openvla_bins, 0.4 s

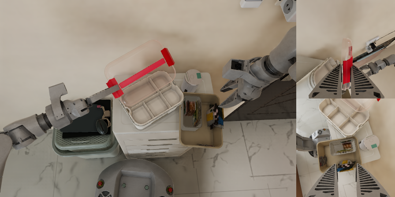R 276 -3 763, -20 34 92, 21 -90 38, 56. L -121 -37 755, 86 -44 27, 32 4 -95, 26. Base. Camera 931, 3 -38 -92

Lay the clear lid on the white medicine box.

128 128 128 128 128 128 122 154 169 154 52 169 97 0 128 128 128
